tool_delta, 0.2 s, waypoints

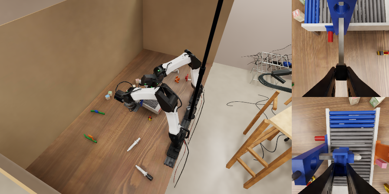R 2 909 911, -37 91 19, 50 2 87, 20. L -83 925 797, 11 86 50, 85 18 -50, 16. Camera 1046, 0 72 70, 100 0 0

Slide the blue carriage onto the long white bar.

R499500502498500500480 L500500500500500500484
